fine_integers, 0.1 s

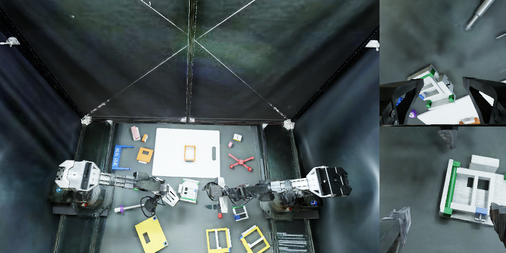R -16 -79 130, -5 79 -61, 100 6 -1, 63. L 11 64 59, 1 -26 -96, 68 71 -19, 63. Camera -177 10 1254, 42 -2 -91, 2 -100 3
-1595,-7935,13013,-16185,-17082,-7907,6280,1058,6429,5920,10911,28125,-3731,6280

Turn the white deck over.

-1721,-7789,13383,-16107,-17024,-7964,6280,1764,6312,6272,5073,30279,-4112,6280
